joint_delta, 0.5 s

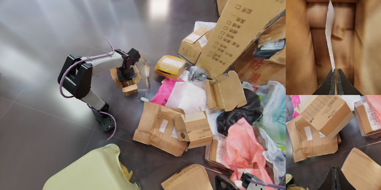R joints 4 70 80 -74 -28 -8, 251 -213 292, 36 49 -79, 39 -85 -35, 0. L joints 20 85 53 -54 -6 -56, 234 416 84, 4 13 -99, 97 -24 0, 2. Camera 76 -18 810, 23 36 -90, 84 -54 0

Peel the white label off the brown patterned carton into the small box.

L502512501499509500498
